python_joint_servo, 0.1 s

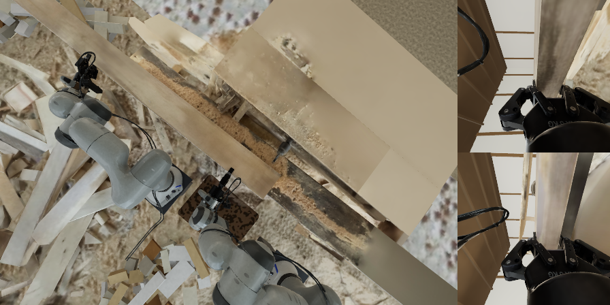R joints 88 54 4 -110 -94 88 74, 248 152 29, 100 7 -1, -1 -1 -100, 53. L joints 87 77 2 -61 -107 105 50, 246 1180 25, 94 35 -3, -3 -2 -100, 53. Camera 196 127 1094, 11 9 -99, 63 -78 0
right.servo_j([1.541, 0.937, 0.066, -1.920, -1.644, 1.539, 1.286])
right.gripper.move(0.053)
left.servo_j([1.525, 1.343, 0.032, -1.058, -1.868, 1.828, 0.869])
left.gripper.move(0.053)

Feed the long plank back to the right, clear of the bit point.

right.servo_j([1.543, 0.925, 0.066, -1.939, -1.640, 1.534, 1.298])
right.gripper.move(0.013)
left.servo_j([1.534, 1.311, 0.023, -1.098, -1.870, 1.802, 0.882])
left.gripper.move(0.012)
